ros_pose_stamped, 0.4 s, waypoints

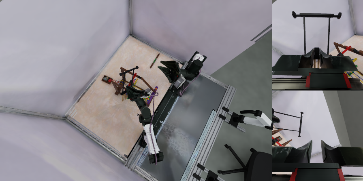R 189 -75 617, 85 46 27, -4 -45 89, 33. L 309 101 451, 83 -45 33, -21 -80 -57, 18. Camera 128 300 1298, 15 -24 -96, -84 -54 1
right_pose: {position: {x: 0.1893, y: -0.0748, z: 0.6168}, orientation: {x: 0.406, y: 0.449, z: 0.749, w: 0.268}}
right_gripper: {position: 0.0330}
left_pose: {position: {x: 0.3090, y: 0.1013, z: 0.4508}, orientation: {x: -0.488, y: 0.312, z: -0.813, w: 0.061}}
left_gripper: {position: 0.0180}

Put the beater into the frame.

right_pose: {position: {x: 0.1896, y: -0.0769, z: 0.6169}, orientation: {x: 0.405, y: 0.450, z: 0.749, w: 0.269}}
right_gripper: {position: 0.0344}
left_pose: {position: {x: 0.2872, y: 0.0611, z: 0.4931}, orientation: {x: -0.402, y: 0.253, z: -0.879, w: 0.035}}
left_gripper: {position: 0.0000}
